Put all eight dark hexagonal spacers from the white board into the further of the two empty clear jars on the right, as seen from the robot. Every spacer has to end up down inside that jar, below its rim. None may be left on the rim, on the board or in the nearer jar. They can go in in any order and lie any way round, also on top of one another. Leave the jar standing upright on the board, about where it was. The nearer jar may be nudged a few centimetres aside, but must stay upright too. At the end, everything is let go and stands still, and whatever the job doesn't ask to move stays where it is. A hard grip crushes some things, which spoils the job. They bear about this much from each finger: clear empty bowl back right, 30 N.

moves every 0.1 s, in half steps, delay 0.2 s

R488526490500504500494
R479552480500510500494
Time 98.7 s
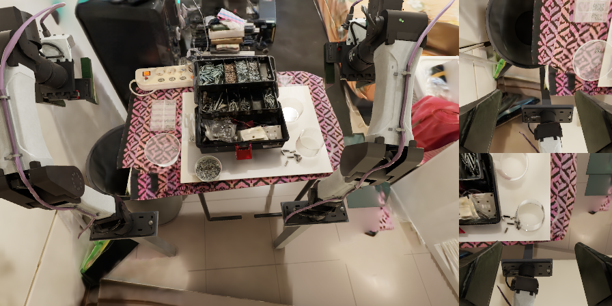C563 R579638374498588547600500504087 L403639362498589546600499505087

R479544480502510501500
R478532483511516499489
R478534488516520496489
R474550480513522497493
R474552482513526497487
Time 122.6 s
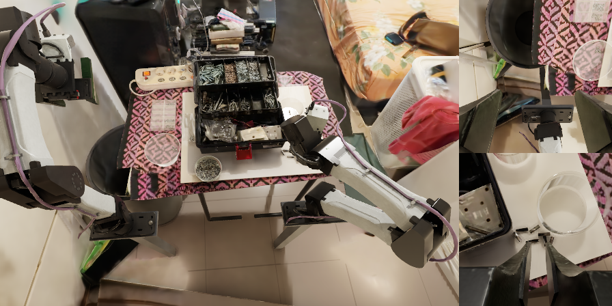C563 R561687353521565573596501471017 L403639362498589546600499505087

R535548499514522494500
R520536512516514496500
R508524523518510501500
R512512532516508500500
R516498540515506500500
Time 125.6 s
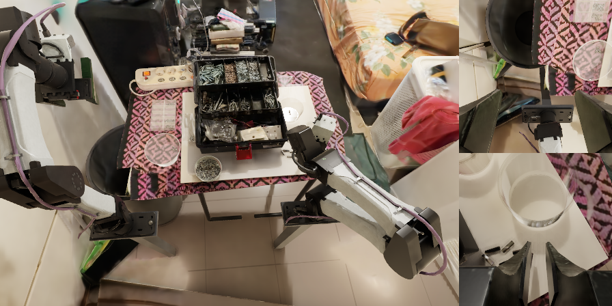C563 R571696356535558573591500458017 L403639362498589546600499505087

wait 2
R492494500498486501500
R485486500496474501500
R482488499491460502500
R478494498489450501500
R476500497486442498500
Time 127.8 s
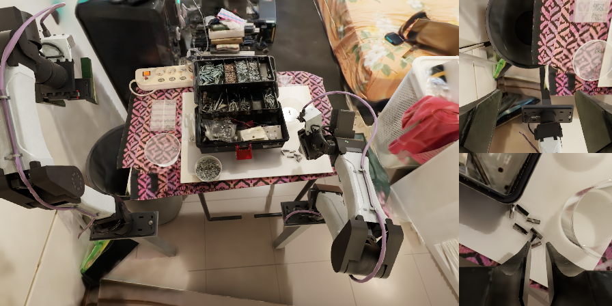C563 R563695355463575556583499556017 L403639362498589546600499505087

R465496492501432504500
R465498490501434504500
R464502488501434504500
R464502486500434506500
R464512486500448508500
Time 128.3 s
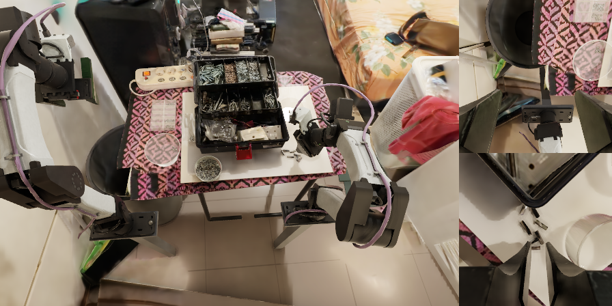C563 R561696355450579537558499581017 L403639362498589546600499505087

R464520486499462510500
R467522485501474513500
R469524485498482514500
R471528486498486514500
R470528488498488516500
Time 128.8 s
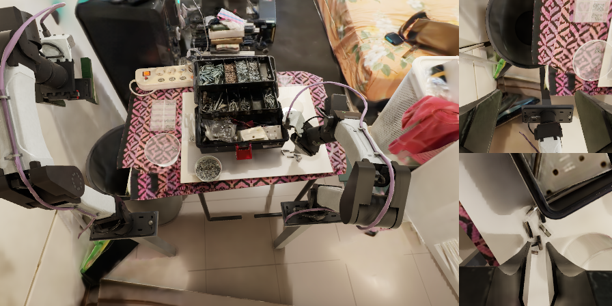C563 R559698355446581524538497592017 L403639362498589546600499505087

R471526492500488515500
R472524494500488515500
R472520494500490515500
R476516496500490515500
R476510496502492515500
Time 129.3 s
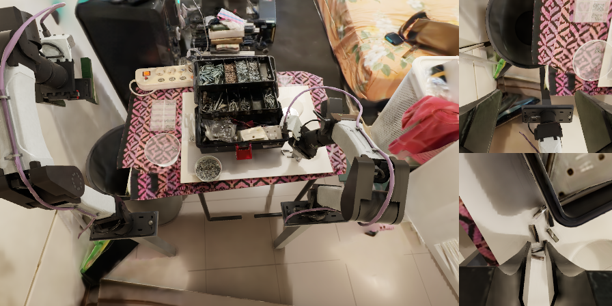C563 R558702354446581521535500594017 L403639362498589546600499505087

R477510494500492515500
R477508492500492515500
R477508492500492515500
R479506492501494513500
R485502496501496511500
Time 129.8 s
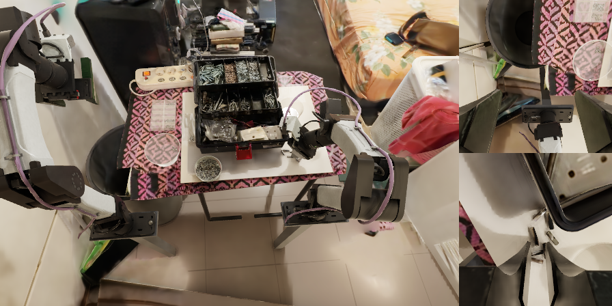C563 R557703354444581520534500594017 L403639362498589546600499505087

R490498499502498507500
R494498500
hold
hold
hold
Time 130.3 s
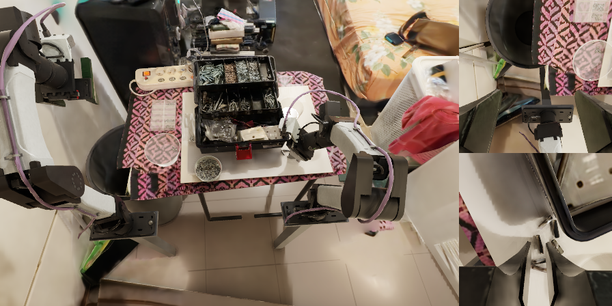C563 R555704353440577520532501595017 L403639362498589546600499505087

hold
R502510499
R504520499498502499500
R504522499
R505522504
R505514505
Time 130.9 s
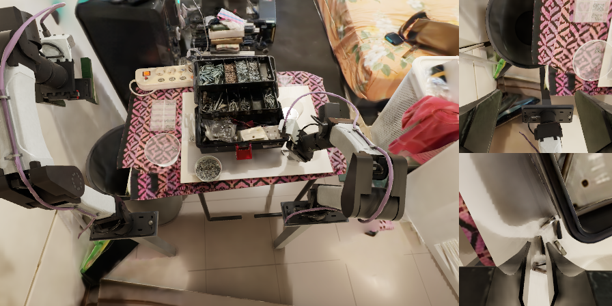C563 R554705352440577519532501595017 L403639362498589546600499505087

R505510505
R505506505500500500493
R505506504498500499493
R504506499498500499495
R504504499
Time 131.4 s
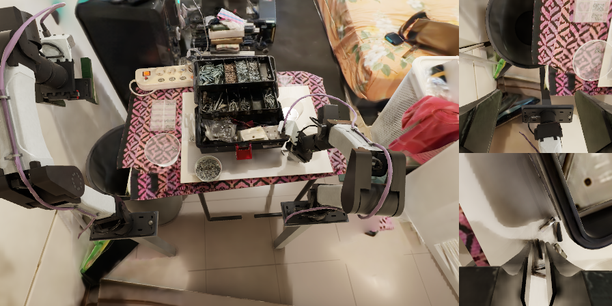C563 R554707353439577520531500595013 L403639362498589546600499505087

R505504497
R505504497
R505504497496502499490
R505504497497502497490
R505504495497502497495
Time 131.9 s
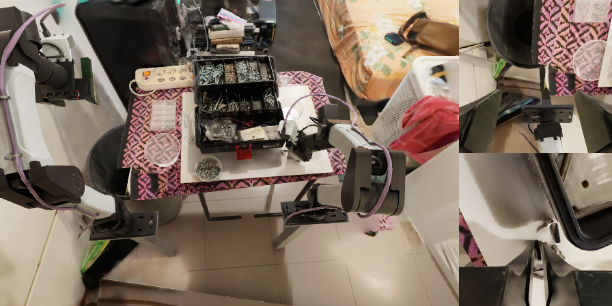C563 R554707354439576520531500595008 L403639362498589546600499505087

R505504495497502497495
R504504495497502497495
R504494495
R504482495
R503460497
R503436497
R502410501
R502396501
R500422492
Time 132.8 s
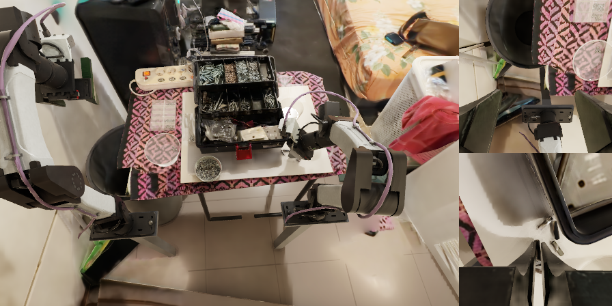C563 R555703354440577519531501595006 L403639362498589546600499505087

R498454485
R497478481
R499482487
R500480494
R501480498
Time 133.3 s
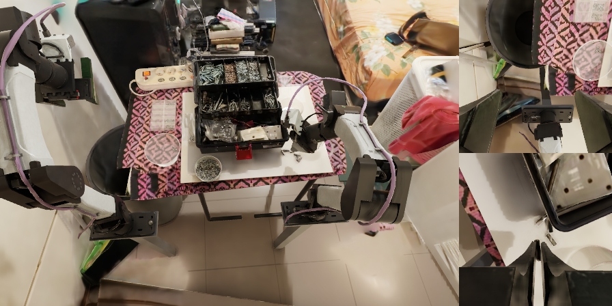C563 R555694354440578518531502595006 L403639362498589546600499505087

R500480500
R499486502
R499494502
hold
hold
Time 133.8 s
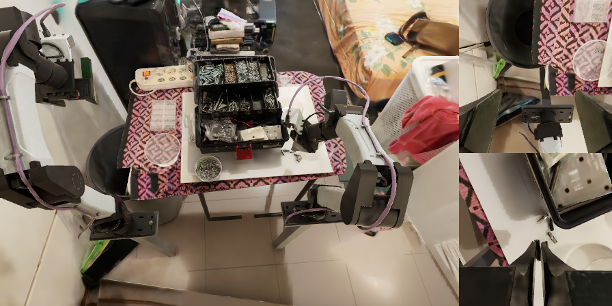C563 R555692353440577519531500595006 L403639362498589546600499505087

hold
R515490527500506500495
R532482550498512499495
R536482556498512499495
R526490563497514497495
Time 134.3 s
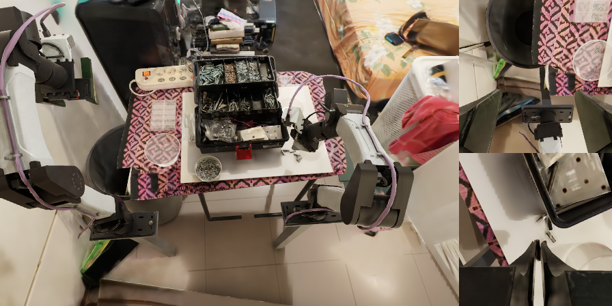C563 R556690355440577521533500594006 L403639362498589546600499505087

R515496566497516497495
R510496577497518497495
R510494592499522496495
R507494602501522496495
R507492604504522495495
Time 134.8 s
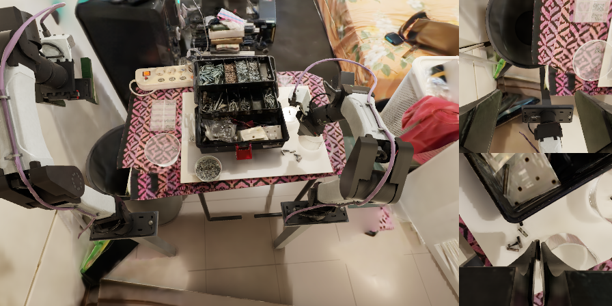C563 R561687367444579524543503590006 L403639362498589546600499505087

R506496605504524495495
R506500607504524495495
R506502607504524495495
R502528598503522497495
R496550588503520497495
